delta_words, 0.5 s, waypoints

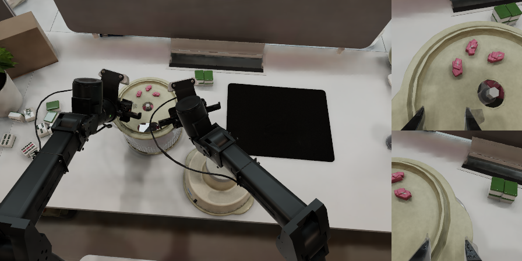R -26 713 440, -26 54 80, 95 -2 32, 29. L -198 709 440, 26 69 67, 95 -3 -32, 32. Camera 901, 1 90 45, 100 -1 0

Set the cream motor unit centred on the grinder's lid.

R right 49 up 28 near 72 tipaway 9 ccw 16 tipleft 5 open 28 L right 76 up 21 near 62 tipaway 10 cw 19 tipright 5 open 26
